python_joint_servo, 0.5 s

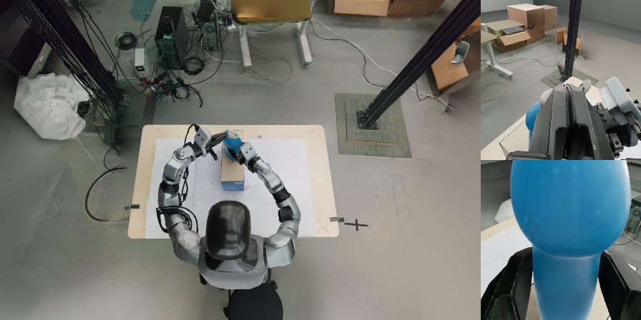R joints -56 -26 22 3 38 33 13, 407 14 263, 68 70 -21, 71 -70 -2, 44. L joints -72 44 -5 -2 -52 60 -27, 389 47 395, 60 -79 -15, -80 -60 -1, 0. Camera -17 -9 1191, 37 0 -93, 3 -100 2
right.servo_j([-0.982, -0.451, 0.377, 0.048, 0.659, 0.573, 0.233])
right.gripper.move(0.044)
left.servo_j([-1.260, 0.770, -0.082, -0.038, -0.908, 1.040, -0.467])
left.gripper.move(0.000)

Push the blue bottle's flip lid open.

right.servo_j([-0.982, -0.451, 0.379, 0.052, 0.658, 0.566, 0.235])
right.gripper.move(0.000)
left.servo_j([-1.230, 0.809, -0.044, -0.059, -0.939, 1.061, -0.492])
